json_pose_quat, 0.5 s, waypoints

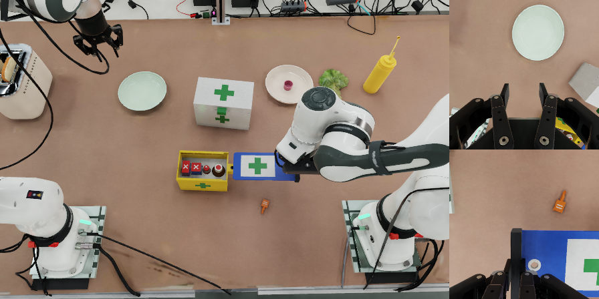R 153 -231 164, -3 -7 -100, 7 100 -7, 14. L 468 355 329, 0 0 -100, 33 -94 0, 49. Camera -231 7 1070, 44 -1 -90, -3 -100 0
{"right": {"position": [0.153, -0.231, 0.164], "rotation": [0.013, -0.035, -0.999, 0.034], "gripper": 0.014}, "left": {"position": [0.468, 0.355, 0.329], "rotation": [0.002, 0.986, 0.168, 0.001], "gripper": 0.049}}

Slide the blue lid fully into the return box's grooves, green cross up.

{"right": {"position": [0.160, -0.234, 0.151], "rotation": [0.002, -0.029, -0.999, 0.015], "gripper": 0.000}, "left": {"position": [0.468, 0.356, 0.329], "gripper": 0.050}}
